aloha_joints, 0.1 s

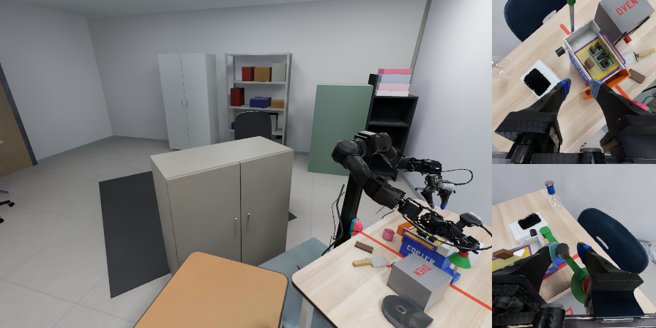R joints 72 17 -87 25 66 45 -4, 498 -41 238, 48 73 -48, 83 -56 -2, 30. L joints -24 -49 21 106 -59 -15 66, 333 137 239, 47 -44 -77, -69 -73 0, 33. Camera 590 -1112 843, -76 52 -39, 56 83 0
[-0.424, -0.863, 0.368, 1.855, -1.035, -0.266, 1.149, 0.35, 1.255, 0.297, -1.518, 0.434, 1.149, 0.785, -0.065, 0.32]

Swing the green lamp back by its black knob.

[-0.424, -0.863, 0.368, 1.855, -1.035, -0.266, 1.149, 0.36, 1.258, 0.297, -1.527, 0.428, 1.159, 0.782, -0.061, 0.32]
